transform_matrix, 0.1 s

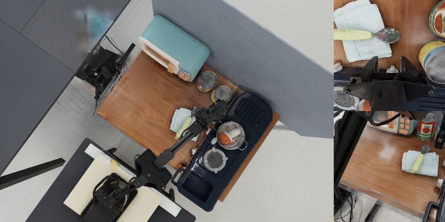R 432 -100 62, -10 -3 -99, 99 4 -11, 43. Camera 316 -1 920, 4 4 -100, 60 -80 0
matrix: -0.043 0.994 -0.104 0.432 0.999 0.040 -0.030 -0.100 -0.026 -0.105 -0.994 0.062; gripper: 0.043

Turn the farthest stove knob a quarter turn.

matrix: -0.057 0.993 -0.103 0.431 0.988 0.041 -0.152 -0.103 -0.146 -0.110 -0.983 0.057; gripper: 0.044
